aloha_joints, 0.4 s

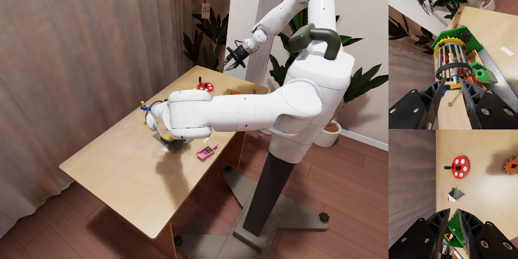R joints 59 -53 -108 -103 -139 26 4, 469 -319 221, 56 36 -75, -76 -14 -64, 17. L joints -17 -40 53 -92 -21 -26 -2, 492 112 168, 35 -75 -56, -64 25 -73, 33. Camera -54 745 856, 41 -59 -69, -82 -57 0
[-0.296, -0.700, 0.930, -1.613, -0.359, -0.458, -0.043, 0.38, 1.024, -0.933, -1.887, -1.806, -2.428, 0.455, 0.072, 0.20]

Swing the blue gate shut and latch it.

[-0.328, -0.824, 0.888, -1.473, -0.219, -0.466, -0.160, 0.39, 1.024, -0.933, -1.887, -1.806, -2.428, 0.455, 0.072, 0.19]
